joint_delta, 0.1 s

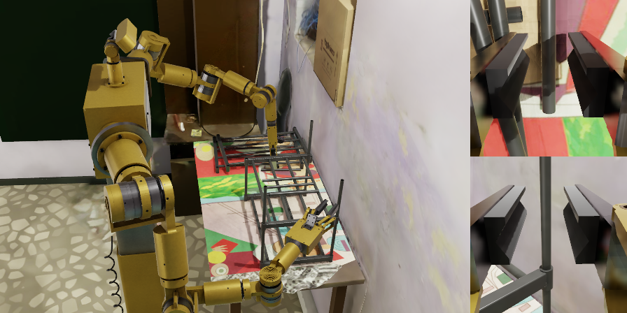R joints -95 68 109 -90 108 49 -86, 605 -220 322, 67 74 0, 74 -67 0, 26. L joints 28 57 -15 -57 -67 73 -33, 558 434 40, 9 -1 -100, -12 -99 0, 27. Camera 122 -1490 1426, 11 82 -56, 99 -13 0

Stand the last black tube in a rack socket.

R499503498500497497498502 L495513502531487500518501
